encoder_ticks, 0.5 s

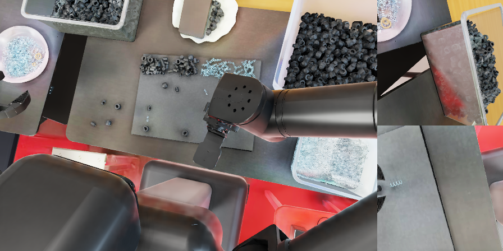R joints 65 -139 -41 -138 7 15 55, 267 -127 47, 0 0 -100, 22 98 0, 18. L joints 37 10 58 -140 7 42 -70, 267 438 127, 76 -32 -57, -39 -92 -1, 94. Camera 181 -170 850, 7 18 -98, 19 -97 -16
2791,462,1579,476,2131,2224,2672,18,2465,2163,2708,460,2126,2522,1254,94

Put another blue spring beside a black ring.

2849,469,1491,482,1992,2433,2673,19,2465,2163,2708,460,2126,2522,1254,94
